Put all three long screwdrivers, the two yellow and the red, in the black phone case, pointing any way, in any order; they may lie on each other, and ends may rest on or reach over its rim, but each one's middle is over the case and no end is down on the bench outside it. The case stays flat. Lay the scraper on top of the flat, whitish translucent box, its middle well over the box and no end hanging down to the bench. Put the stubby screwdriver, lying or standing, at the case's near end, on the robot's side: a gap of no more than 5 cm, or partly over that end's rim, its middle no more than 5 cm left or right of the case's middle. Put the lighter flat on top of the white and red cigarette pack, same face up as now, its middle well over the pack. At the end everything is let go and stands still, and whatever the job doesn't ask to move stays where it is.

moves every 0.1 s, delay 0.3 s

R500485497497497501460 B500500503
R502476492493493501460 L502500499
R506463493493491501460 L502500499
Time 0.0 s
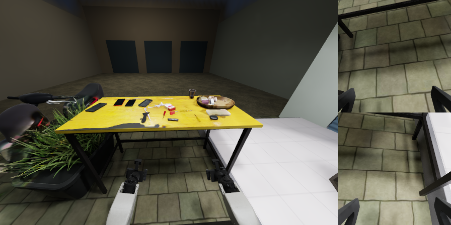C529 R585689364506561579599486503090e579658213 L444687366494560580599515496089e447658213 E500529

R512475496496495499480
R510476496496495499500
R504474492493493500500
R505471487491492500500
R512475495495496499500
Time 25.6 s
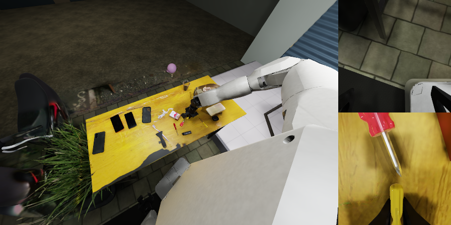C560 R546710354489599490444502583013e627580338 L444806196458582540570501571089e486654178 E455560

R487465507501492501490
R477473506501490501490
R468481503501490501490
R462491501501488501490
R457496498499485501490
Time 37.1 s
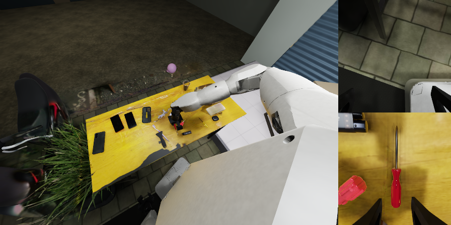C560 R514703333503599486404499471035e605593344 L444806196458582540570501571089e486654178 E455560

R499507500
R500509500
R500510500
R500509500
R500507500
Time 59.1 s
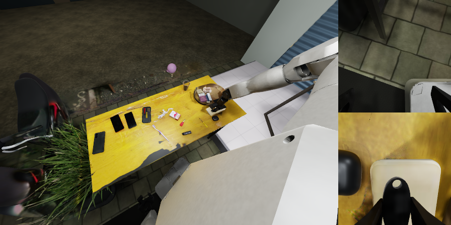C560 R605704369487599494457500590032e646556329 L444806196458582540570501571089e486654178 E455560

R500501500500500500514
R500501500501500500513
R500500500500500500510
hold
hold
hold
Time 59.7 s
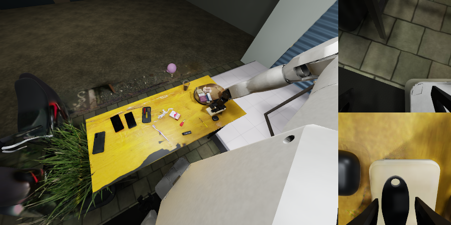C560 R605704370487599494457500590043e646556329 L444806196458582540570501571089e486654178 E455560

R499487499500497500500
R498474497500494500500
R495471493501487500500
R495476493502482500500
R491487486500480500500
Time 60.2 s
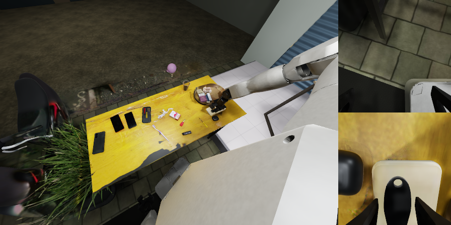C560 R604702368487599493455501589044e646555328 L444806196458582540570501571089e486654178 E455560

R487493482499480500500
R486498483499480501500
R489499485499480501500
R490500486500480500500
R490500484500480500500
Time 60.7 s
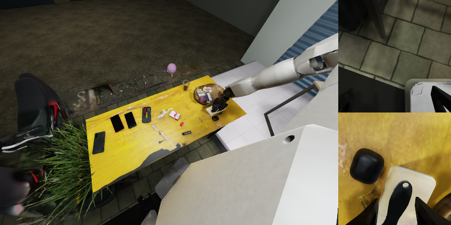C560 R601693363490599491429499570044e648547327 L444806196458582540570501571089e486654178 E455560

R488501481499480500500
R488501481499480500500
R486501481500480500500
R485502480499480500500
R485502479499480501500
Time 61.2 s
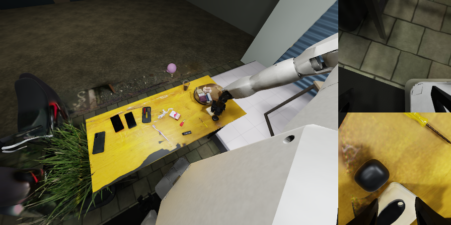C560 R596692357494599488409499541044e647547328 L444806196458582540570501571089e486654178 E455560

R486502480499480501500
R487502479499480500500
R486501480499480500500
R485502480499480499500
R486502480499481498500
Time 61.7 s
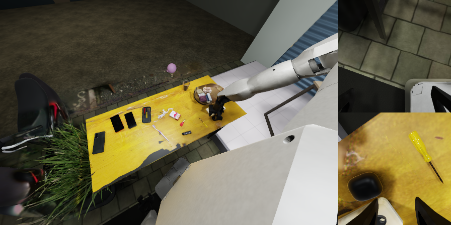C560 R591692348499599487400500506044e647549328 L444806196458582540570501571089e486654178 E455560

R487502482498481497500
R489502483497481495500
R489504486498484497500
R487506487499487500500
R489506488499490501500
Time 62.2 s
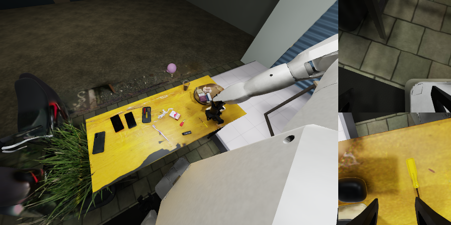C560 R586693340509599486404504471044e646553329 L444806196458582540570501571089e486654178 E455560

R492505489499492500500
R495504492499495500500
R497506495
R499508498
R499509498
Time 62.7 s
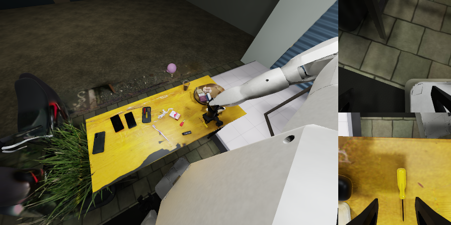C560 R581694335513598487412505453044e645558330 L444806196458582540570501571089e486654178 E455560

R500510498
R501507499
R500504499
hold
hold
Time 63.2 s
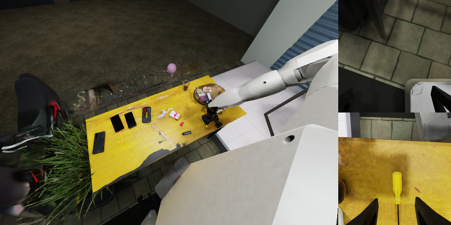C560 R581697334513598487413505452044e644561330 L444806196458582540570501571089e486654178 E455560

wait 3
R501509501500498503492
R502517501501496506492
R504520499501498504500
R503518497500499502500
R499514499
R498508500
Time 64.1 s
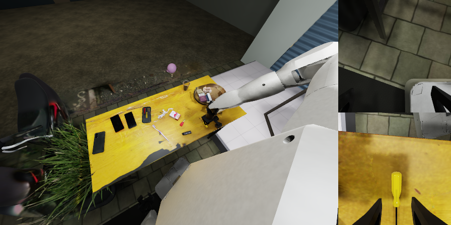C560 R580700335508599488414501449035e644562330 L444806196458582540570501571089e486654178 E455560

R499507500
R500507500
R500509500
R500509499
R499509499
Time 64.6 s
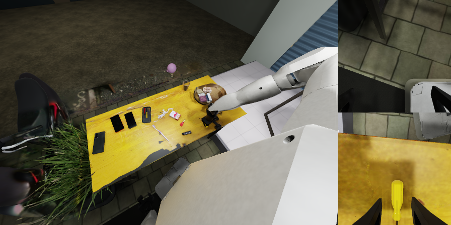C560 R581706334507599488415500448035e643566329 L444806196458582540570501571089e486654178 E455560

R500507499
R500504499
hold
hold
hold
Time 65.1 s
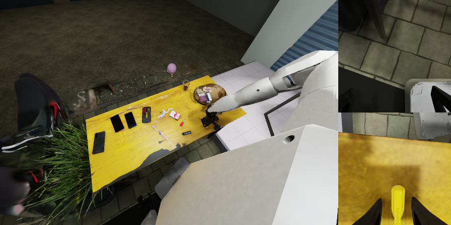C560 R581709334507599488415500448035e643569329 L444806196458582540570501571089e486654178 E455560

R500501500500500500472
R500501500500500500472
R500501501500500500485
R500501501500500500494
R500501500500500500494
R500501500500500500494
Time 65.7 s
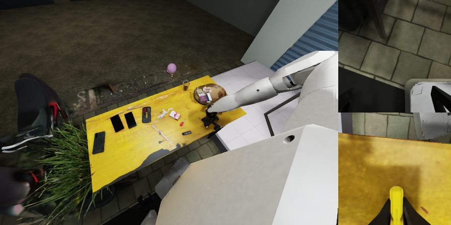C560 R581709334507599488415500448014e643569329 L444806196458582540570501571089e486654178 E455560

R499486501
R498472501
R492464502500502500490
R487464506501503500490
R474474507501504501490
R465483504500503501490
R460493502499503501490
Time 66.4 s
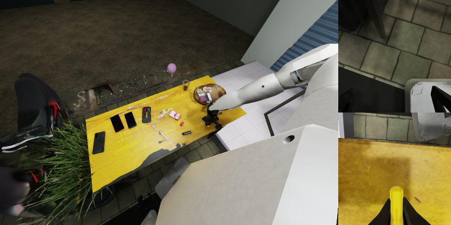C560 R580701334508599487414500450014e644564330 L444806196458582540570501571089e486654178 E455560

R456497500499504502490
R456499500499504502490
R457500502500503501490
R458500505500503501490
R457499504500504502490
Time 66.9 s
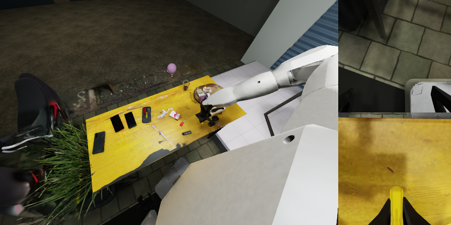C560 R565695336507599487410500455014e641568331 L444806196458582540570501571089e486654178 E455560

R458499504500504502490
R459499504500503501490
R458499504499503501490
R456499504499503501490
R457498504500504501490
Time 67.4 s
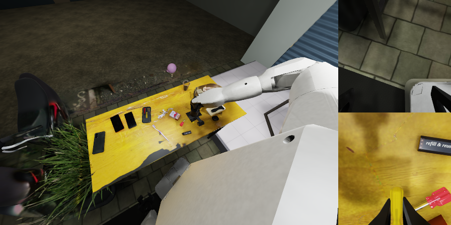C560 R547695338506599487408501461014e633580333 L444806196458582540570501571089e486654178 E455560

R457498504500504502490e477531500
R457498503500503502490e476530499
R459501502499503501490
R463504496498503500490
R459500501499503501490
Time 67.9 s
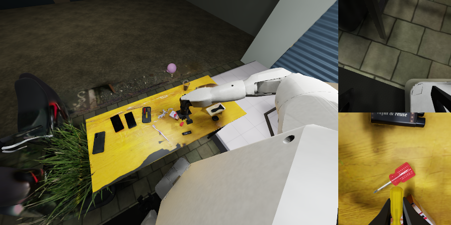C560 R527693342504599488406500466014e623593335 L444806196458582540570501571089e486654178 E455560

R457496504500503501490
R456495506500504501490
R456497504500504502490
R458498503500503501490
R458498503500503501490
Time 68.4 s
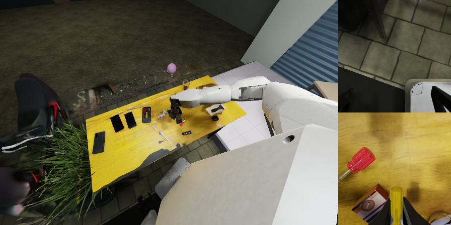C560 R511695342505599487404501472014e610605335 L444806196458582540570501571089e486654178 E455560

R457497503499503501490
R458497503499504501490
R458496504500504501490
R458496504500503501490
R458496503500503501490
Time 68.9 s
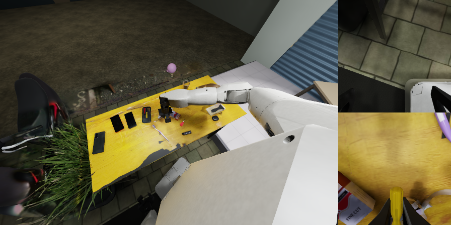C560 R492695345504599486403501477014e594613335 L444806196458582540570501571089e486654178 E455560

R457497503500503501490
R458497503499503501490
R459497503499503501490
R463496503500503501490
R473496502
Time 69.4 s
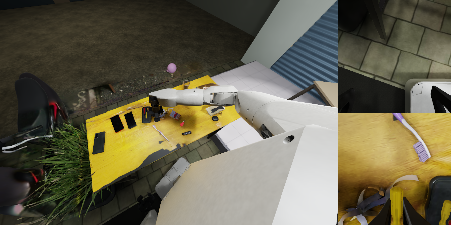C560 R476694347503599486401500483014e579618334 L444806196458582540570501571089e486654178 E455560

R478499501500501500490
R482503502500502500490
R484504503
R485502501
R487500501
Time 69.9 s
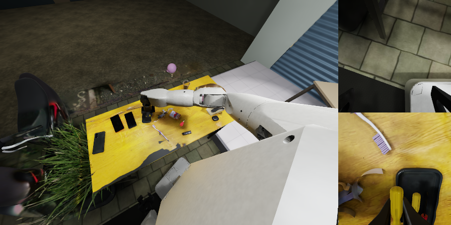C560 R460694348501599486401499488014e564620332 L444806196458582540570501571089e486654178 E455560

R490499501500501500490
R495501502
R497504501e497497503
R499507501e498498503
R499505502
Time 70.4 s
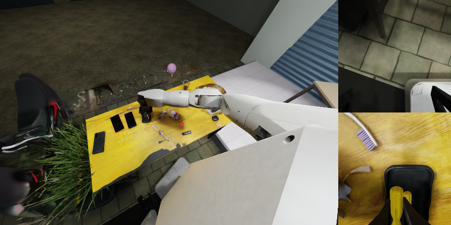C560 R455696349501599486401500490014e558621331 L444806196458582540570501571089e486654178 E455560

R498501503
R498499501
R497498500
R497498500
R497498500
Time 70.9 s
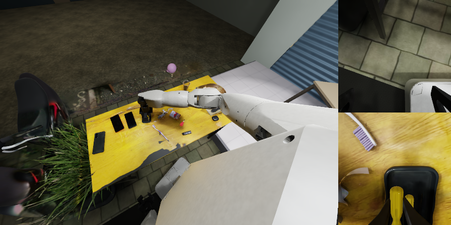C560 R456699349502599486401501490014e557620331 L444806196458582540570501571089e486654178 E455560

R498498500
R498498500
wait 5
R499508499
R497515498
R496517497500499500490
R499512496
R500509498
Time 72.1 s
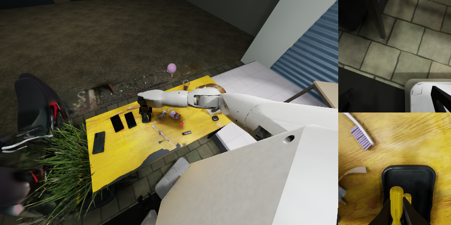C560 R455699349501599486400500490014e556620331 L444806196458582540570501571089e486654178 E455560

R501510500
R502512501
R501511499
R500511498
R501511498
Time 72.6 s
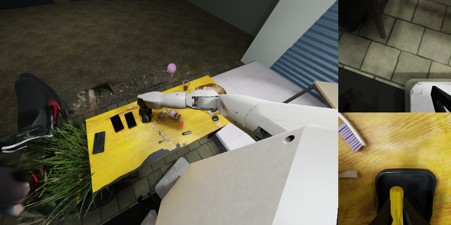C560 R453703349501599486401499490014e554621330 L444806196458582540570501571089e486654178 E455560

R501508499
R501505499
R502504499
R502504499
R502503499
